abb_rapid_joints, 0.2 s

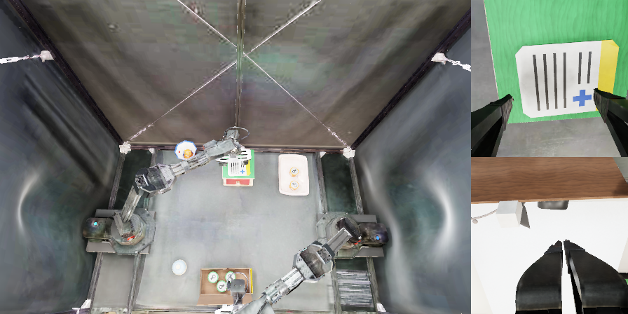R joints 34 46 -59 0 102 121, -312 -6 169, -1 1 -100, 4 -100 -1, 0. L joints 31 33 -30 4 81 -63, 284 12 153, 11 -8 -99, 5 -100 8, 72. Camera -212 17 1258, 43 -1 -90, 1 -100 1
T_ROB_R: MoveAbsJ [34.0,46.2,-58.6,-0.2,102.1,120.8], vmax, fine, tool0;
T_ROB_R: g_MoveTo 0.0;
T_ROB_L: MoveAbsJ [31.5,33.5,-30.2,4.4,80.7,-63.2], vmax, fine, tool0;
T_ROB_L: g_MoveTo 71.9;

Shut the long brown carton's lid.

T_ROB_R: MoveAbsJ [31.9,40.7,-43.8,-0.2,93.3,119.2], vmax, fine, tool0;
T_ROB_L: g_MoveTo 73.3;
